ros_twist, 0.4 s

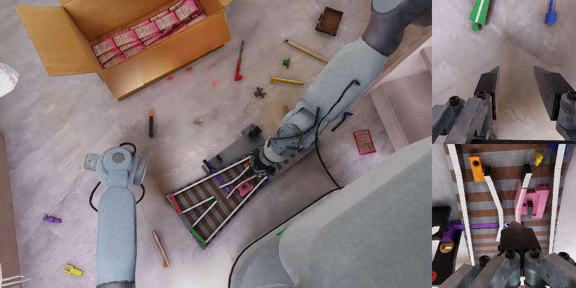R 225 31 70, -3 50 -87, -100 -6 0, 0. L 441 338 100, 22 7 -97, 69 -71 10, 34. Camera 151 199 1089, 21 -14 -97, -55 -84 0

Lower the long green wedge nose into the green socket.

right_twist: {linear: {x: 0.000, y: 0.000, z: 0.000}, angular: {x: 0.00, y: 0.00, z: 0.00}}
right_gripper: {position: 0.000}
left_twist: {linear: {x: 0.032, y: 0.088, z: -0.047}, angular: {x: 0.36, y: 0.01, z: -0.50}}
left_gripper: {position: 0.034}
